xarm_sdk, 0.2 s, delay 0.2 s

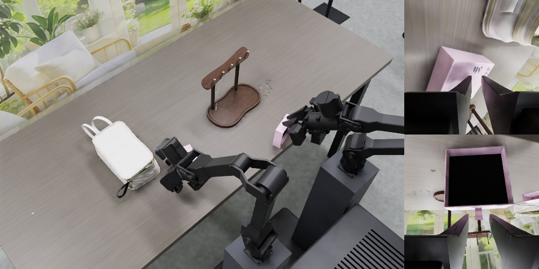R 230 -139 106, 81 24 -54, -25 97 5, 28. L 377 219 51, 66 -25 -71, 75 25 61, 13. Camera -254 668 1192, 46 -40 -79, -66 -75 0
right.set_servo_cartesian([229.8, -138.7, 106.0, 175.2, 57.4, -169.3])
right.set_gripper_position(274)
left.set_servo_cartesian([376.9, 219.2, 50.8, 139.5, 20.9, 91.7])
left.set_gripper_position(131)

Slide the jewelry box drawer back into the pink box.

right.set_servo_cartesian([229.8, -138.2, 98.5, 179.6, 60.2, -164.0])
right.set_gripper_position(277)
left.set_servo_cartesian([376.0, 219.9, 48.9, 139.9, 21.0, 92.0])
